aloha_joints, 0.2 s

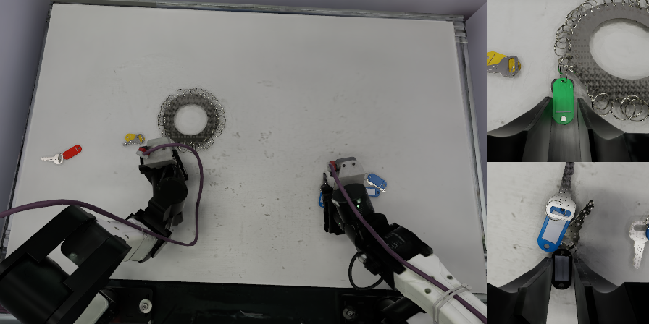R joints 31 74 29 -18 9 16, 223 -194 17, 49 10 -87, 20 -98 1, 21. L joints -35 109 21 62 -45 -19, 349 207 18, 93 23 -29, 24 -97 0, 27. Camera 158 17 767, 22 0 -97, 4 -100 1
[-0.603, 1.902, 0.368, 1.089, -0.787, -0.333, 0.30, 0.536, 1.294, 0.512, -0.313, 0.164, 0.286, 0.23]

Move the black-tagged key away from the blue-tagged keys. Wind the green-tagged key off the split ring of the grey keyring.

[-0.603, 1.901, 0.370, 1.083, -0.788, -0.335, 0.30, 0.529, 1.301, 0.498, -0.323, 0.147, 0.287, 0.00]
